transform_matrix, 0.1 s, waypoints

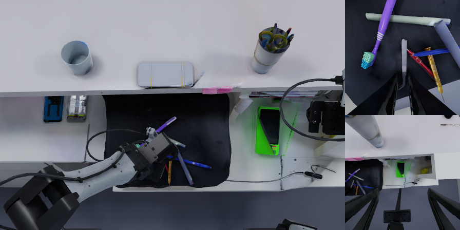R 274 -360 335, 49 -2 -87, -3 -100 1, 98. L 222 68 32, 21 -8 -98, -37 -93 0, 24. Camera -2 10 1049, 36 -1 -93, 0 -100 1
right matrix: 0.872 -0.026 0.488 0.274 -0.017 -1.000 -0.023 -0.360 0.488 0.012 -0.873 0.335; gripper: 0.098
left matrix: 0.906 -0.369 0.206 0.222 -0.360 -0.929 -0.081 0.068 0.222 0.000 -0.975 0.032; gripper: 0.024

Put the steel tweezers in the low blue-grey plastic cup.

left matrix: 0.903 -0.386 0.190 0.219 -0.375 -0.922 -0.090 0.067 0.210 0.010 -0.978 0.026
